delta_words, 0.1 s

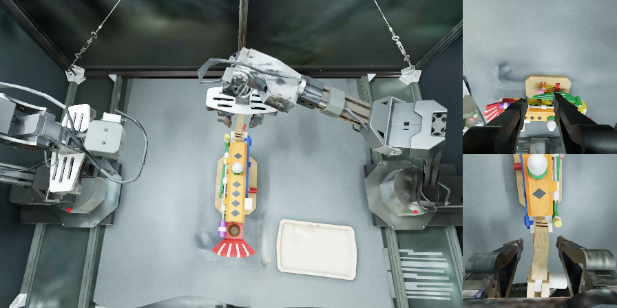R 20 602 280, 1 100 0, -99 1 11, 43. L -242 514 152, 31 95 -1, 2 1 100, 25. Camera 828, 0 95 32, 100 0 0

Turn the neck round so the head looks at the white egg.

R left 1 up 4 tipleft 1 open 1 L right 0 open 1
